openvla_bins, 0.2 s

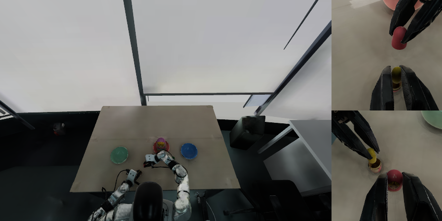R -152 402 991, -82 51 25, -26 -73 63, 17. L -188 437 965, 43 -33 84, 88 37 -31, 11. Camera 1077, 2 -65 -76

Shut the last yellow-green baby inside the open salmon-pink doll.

128 128 128 128 128 128 5 128 132 133 128 128 128 4
